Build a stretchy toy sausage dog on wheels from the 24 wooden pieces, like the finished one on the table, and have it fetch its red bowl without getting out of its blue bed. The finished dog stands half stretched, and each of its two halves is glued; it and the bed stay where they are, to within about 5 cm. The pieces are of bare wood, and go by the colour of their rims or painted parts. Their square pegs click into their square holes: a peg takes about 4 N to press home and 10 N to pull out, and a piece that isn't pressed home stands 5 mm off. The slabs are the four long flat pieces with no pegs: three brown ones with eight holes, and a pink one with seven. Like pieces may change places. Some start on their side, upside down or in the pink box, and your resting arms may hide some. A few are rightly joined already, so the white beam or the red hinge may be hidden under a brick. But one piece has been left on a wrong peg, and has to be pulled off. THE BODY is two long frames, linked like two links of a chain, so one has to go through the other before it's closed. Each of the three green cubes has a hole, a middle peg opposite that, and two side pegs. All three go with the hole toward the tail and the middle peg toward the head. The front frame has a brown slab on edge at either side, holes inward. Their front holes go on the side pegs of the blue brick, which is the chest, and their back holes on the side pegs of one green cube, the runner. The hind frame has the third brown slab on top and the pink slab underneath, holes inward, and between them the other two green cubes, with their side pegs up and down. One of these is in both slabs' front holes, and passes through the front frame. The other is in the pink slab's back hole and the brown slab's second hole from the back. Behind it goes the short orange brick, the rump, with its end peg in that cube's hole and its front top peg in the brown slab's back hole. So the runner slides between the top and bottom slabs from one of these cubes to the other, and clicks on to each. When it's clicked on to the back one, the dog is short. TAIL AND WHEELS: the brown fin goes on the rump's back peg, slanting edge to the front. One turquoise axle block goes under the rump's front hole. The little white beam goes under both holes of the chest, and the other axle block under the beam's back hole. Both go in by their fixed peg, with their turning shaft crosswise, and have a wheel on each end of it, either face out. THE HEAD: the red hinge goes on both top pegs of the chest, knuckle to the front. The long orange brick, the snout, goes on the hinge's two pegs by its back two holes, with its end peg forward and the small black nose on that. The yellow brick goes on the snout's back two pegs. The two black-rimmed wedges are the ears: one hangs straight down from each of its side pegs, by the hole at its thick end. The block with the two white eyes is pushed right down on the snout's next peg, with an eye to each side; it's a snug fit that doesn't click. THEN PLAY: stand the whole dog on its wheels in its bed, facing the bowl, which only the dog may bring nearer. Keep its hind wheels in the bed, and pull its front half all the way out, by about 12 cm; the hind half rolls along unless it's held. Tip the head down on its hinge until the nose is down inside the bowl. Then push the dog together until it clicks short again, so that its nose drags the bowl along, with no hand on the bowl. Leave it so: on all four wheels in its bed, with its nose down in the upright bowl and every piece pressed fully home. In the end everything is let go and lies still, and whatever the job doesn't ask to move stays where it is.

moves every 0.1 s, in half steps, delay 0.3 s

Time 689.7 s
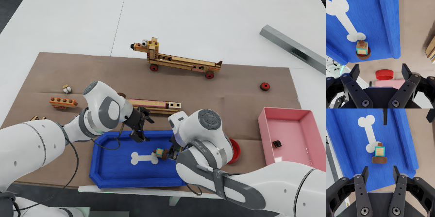C558 R509715330471595510525498597055e600607242 L489717348558580490519499598087e404609261

R471524510494500500500 L472506608495492524500
R475510509494502502500 L472506606495490524500
R478506507 L472504606496490526500
R480508505 L472502606496490526500
R482510505 L472502604495490524500
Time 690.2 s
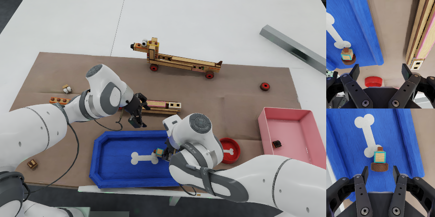C558 R504724331471595509525498597055e594607250 L484714366548588494514498599087e405610270

R486510503 L474504600497490524500
R492508504 L475506590497490522500
R498504502 L478508577497492520500
R504500502 L483510555497492516500
R506496500 L486520543497494514500
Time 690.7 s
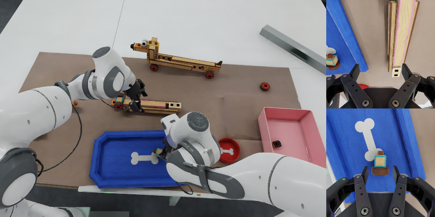C558 R502724331470595508526500597055e592608251 L480712382538592497510499599087e407613281

R508496500 L490528533497494512500
R506496498 L492532529497494512500
R506496498 L491534525497494512500
R506496498 L493532524497494512500
R504496498 L493530524499494512500
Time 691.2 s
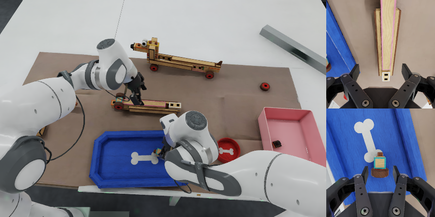C558 R501725332471595507526501596055e591608253 L478713392533595498508499600087e408616288

R504494496 L494528526499494512500
R504494496 L493528524499494512500
R504494496 L493524522501496510500
R504496498 L493520518501496510500
R504496498 L491516515500496508500
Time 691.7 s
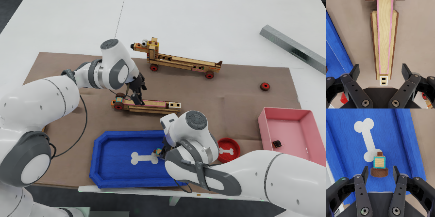C558 R501725332471595507525501597055e591608253 L478716394530595498507500600087e409617292

R504500498 L491514515500496508500
R504502498 L491514513500494508500
R504502498 L491514513500496508500
R504502498 L495512512500496506500
R504502498 L499510510
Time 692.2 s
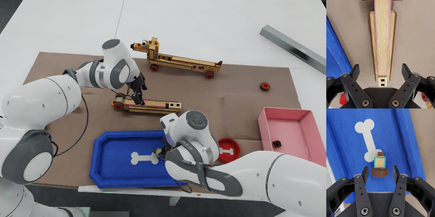C558 R501724332470595507525501597055e591608252 L478717395529596498507500600087e410618293

L500506506
hold
hold
L500496498
L498496498
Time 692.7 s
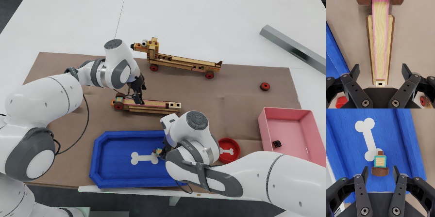C558 R502725332471595507525501597055e591608252 L477719396526596498505500600087e410619295

L498498498
L498498496
L498498496
L498498496
L498498496
L498498496
L498498496
L498498496
L498498496
L498498496
L498498496
L498498496
L498500496
L498500496
L498502496
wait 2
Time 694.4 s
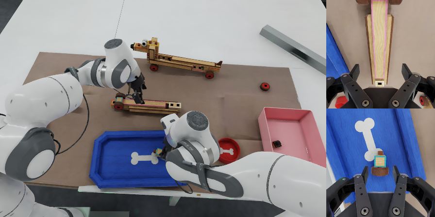C558 R502725332470595507525500597055e592608252 L477719397526596499505500600087e410619295

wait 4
R492524500
R488542501
R482556501
R480552499
R476550501
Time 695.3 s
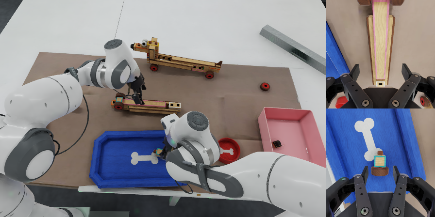C558 R502725332470595508526500597055e591608252 L477719396526596499505500600087e410619294

R476544501
R476540501
R476536501
R476530501
R476528501
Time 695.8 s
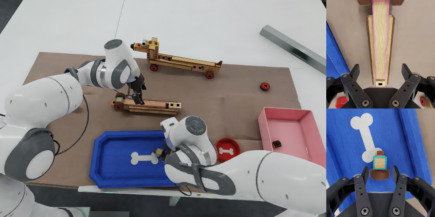C558 R502732332471595508526500596055e588608255 L477719396526596499505500600087e410619294

R474528502
R474528502
R474528502
R476524501
R476518501
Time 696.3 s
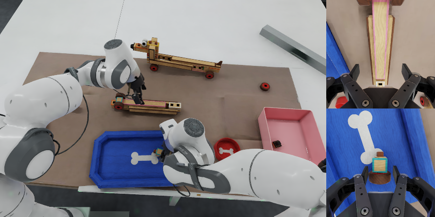C558 R501736332471595508526500596055e586609258 L477719396526596499505500600087e410619294

R476514503
R476510503
R476510503498496500492
R476510501498496500492
R478510503498498500492
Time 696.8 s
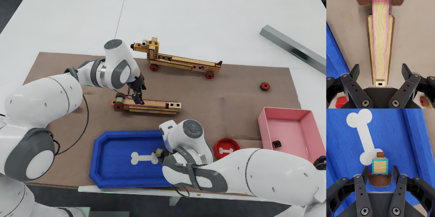C558 R500738332471595508526500596055e585610259 L477719396526596499505500600087e410619294

R484508503
R492506502
hold
hold
R504494498
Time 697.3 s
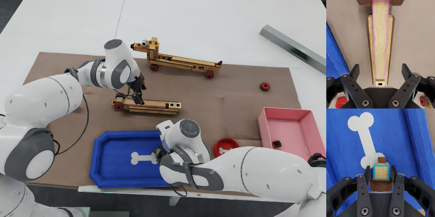C558 R498739332471595507525500597047e583610261 L477719396526596499505500600087e410619294

R504494498
R504494498
R504494498500500500460
R504494498500500500460
R504494498500500500460
R504494498500500500468
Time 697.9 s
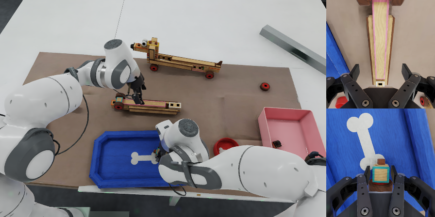C558 R497740332471595507525501597047e582610262 L477719396526596499505500600087e410619294

R504494498500500500468
R504494498500500500468
R504496498
R504496498
R506498498
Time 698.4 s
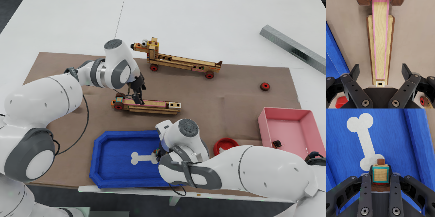C558 R497740332471595507525501597032e582610262 L477719396526596499505500600087e410619294

R506500496
R506502498
R506502498
R506502498
R504502500
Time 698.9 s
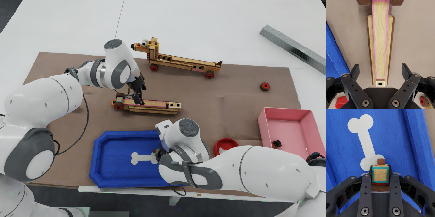C558 R497739332470595507525501597032e583610261 L477719396526596499505500600087e410619294

hold
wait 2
R502468502
R502438502
R521406515499496490490
R542382530499490480490
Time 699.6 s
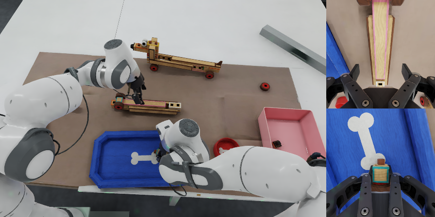C558 R497739332471595507525501597032e583610261 L477719396526596499505500600087e410619294

R563402550500490474490
R576430566500492474490
R580464571502494472490
R557490559503494478490
R558502561503492478490
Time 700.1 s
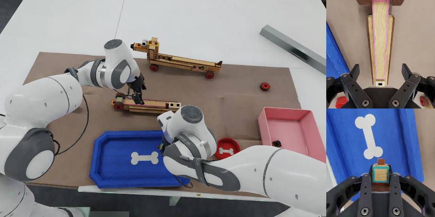C558 R502725333476597503520502598032e590608254 L477719396526596499505500600087e410619294

R562508565501490478490
R572510574500488474490
R556510567501490480490
R556512573501490478490
R560516575501490476490
